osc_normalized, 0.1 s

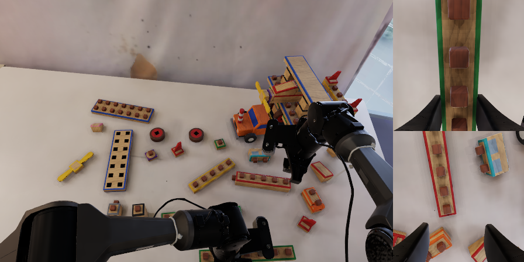R 383 -226 153, 18 3 -98, 97 -17 17, 49. L 153 -85 69, 2 -7 -100, -99 -16 -1, 31. Camera 2 -36 733, 60 8 -79, 13 -99 0

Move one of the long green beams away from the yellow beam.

[0.000, 0.000, 0.000, 0.000, 0.000, 0.000, 0.00, -0.008, 0.024, -0.042, 0.023, 0.007, -0.005, 1.00]
